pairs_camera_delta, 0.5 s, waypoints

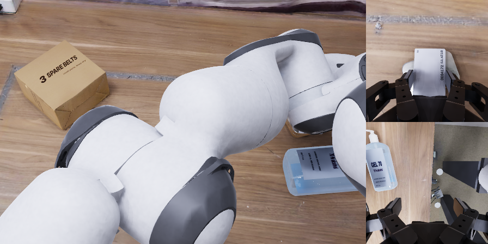R 267 98 637, 0 60 80, -7 80 -59, 85. L 293 -12 1038, -5 20 98, 100 5 4, 50. Camera 889, 0 -57 -82

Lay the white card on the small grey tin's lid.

L: position x=+3 y=-1 z=+2 rotation rx=+0.0 ry=+0.8 rz=-0.7 grip=-40
